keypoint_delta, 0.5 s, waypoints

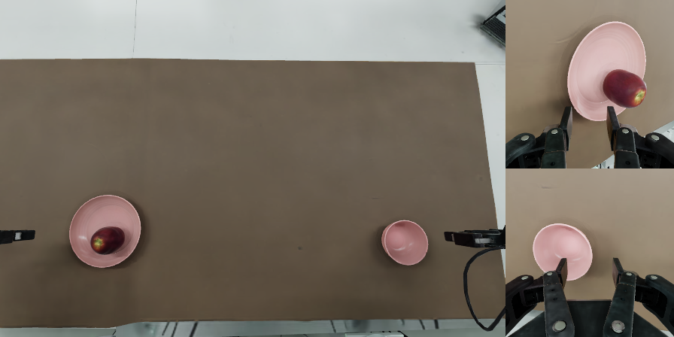R 503 607 -66, -16 99 -4, 99 16 4, 53. L -527 621 -64, 55 83 0, 83 -55 4, 36. Camera 759, 2 99 15, 100 -2 0

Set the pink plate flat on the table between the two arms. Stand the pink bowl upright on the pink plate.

R508542483493495505482501509 L492559491511483508525486508
